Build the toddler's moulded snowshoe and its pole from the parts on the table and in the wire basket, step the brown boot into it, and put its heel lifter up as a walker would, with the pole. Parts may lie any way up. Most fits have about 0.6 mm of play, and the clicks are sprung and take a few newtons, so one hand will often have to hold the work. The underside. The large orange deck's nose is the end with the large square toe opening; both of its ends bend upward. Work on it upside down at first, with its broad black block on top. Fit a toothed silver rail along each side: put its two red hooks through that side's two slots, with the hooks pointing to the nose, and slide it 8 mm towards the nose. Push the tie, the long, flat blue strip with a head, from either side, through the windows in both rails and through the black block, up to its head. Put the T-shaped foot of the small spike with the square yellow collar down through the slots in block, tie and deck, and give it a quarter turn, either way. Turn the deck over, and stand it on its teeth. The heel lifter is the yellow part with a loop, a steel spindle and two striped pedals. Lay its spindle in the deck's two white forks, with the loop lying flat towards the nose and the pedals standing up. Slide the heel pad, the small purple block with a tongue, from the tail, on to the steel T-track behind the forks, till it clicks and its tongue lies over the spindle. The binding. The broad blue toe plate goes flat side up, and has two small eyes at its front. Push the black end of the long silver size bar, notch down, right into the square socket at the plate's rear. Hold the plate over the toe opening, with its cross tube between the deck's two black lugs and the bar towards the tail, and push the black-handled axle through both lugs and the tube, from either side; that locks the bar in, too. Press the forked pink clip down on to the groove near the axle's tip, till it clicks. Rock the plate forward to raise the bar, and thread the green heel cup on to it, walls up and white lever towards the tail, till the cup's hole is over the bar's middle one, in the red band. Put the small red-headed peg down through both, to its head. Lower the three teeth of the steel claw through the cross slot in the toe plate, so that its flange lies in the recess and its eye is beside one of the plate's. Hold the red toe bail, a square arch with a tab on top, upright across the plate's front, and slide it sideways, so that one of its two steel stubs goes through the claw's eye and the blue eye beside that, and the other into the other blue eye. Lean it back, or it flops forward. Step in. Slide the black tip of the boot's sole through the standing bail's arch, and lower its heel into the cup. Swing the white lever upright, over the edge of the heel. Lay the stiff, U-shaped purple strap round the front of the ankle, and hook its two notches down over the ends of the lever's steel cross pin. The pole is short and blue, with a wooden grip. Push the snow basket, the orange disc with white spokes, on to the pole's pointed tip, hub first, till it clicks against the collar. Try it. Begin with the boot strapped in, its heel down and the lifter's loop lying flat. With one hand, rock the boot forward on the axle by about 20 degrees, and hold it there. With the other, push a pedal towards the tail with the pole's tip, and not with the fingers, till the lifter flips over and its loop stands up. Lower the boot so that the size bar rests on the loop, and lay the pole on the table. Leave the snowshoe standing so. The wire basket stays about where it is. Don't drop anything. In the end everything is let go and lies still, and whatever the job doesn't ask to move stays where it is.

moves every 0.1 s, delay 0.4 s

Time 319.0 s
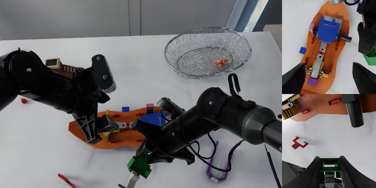C557 R500635295440579489576553464027 L484613311549585519526506404068

R509495536474543514490 L506514506
R509495530478535513490 L502505505
R508496526482529511490 L501503503
R505496516488518508490 L501504502
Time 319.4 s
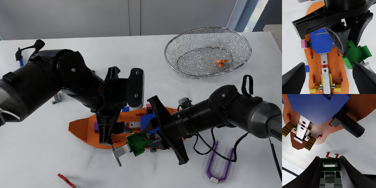C557 R501635306429570501539541418027 L493618312543589514494518402068

R502496509493510505490 L501504502
R500496504497504503490 L500503501
R499496502498502503490 L500502500
R499496502499502502490
